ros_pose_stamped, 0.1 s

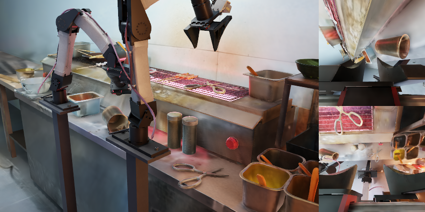R 267 -337 439, 47 -1 -88, -2 -100 0, 87. L 218 120 193, 66 41 -63, -47 -42 -77, 38. Camera -578 -1022 575, 64 70 -32, 74 -68 0
right_pose: {position: {x: 0.2670, y: -0.3371, z: 0.4392}, orientation: {x: 0.970, y: -0.009, z: 0.245, w: 0.002}}
right_gripper: {position: 0.0870}
left_pose: {position: {x: 0.2181, y: 0.1195, z: 0.1926}, orientation: {x: -0.811, y: 0.396, z: -0.227, w: 0.367}}
left_gripper: {position: 0.0379}

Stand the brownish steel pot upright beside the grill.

left_pose: {position: {x: 0.2128, y: 0.0751, z: 0.1561}, orientation: {x: -0.731, y: 0.427, z: -0.260, w: 0.465}}
left_gripper: {position: 0.0360}
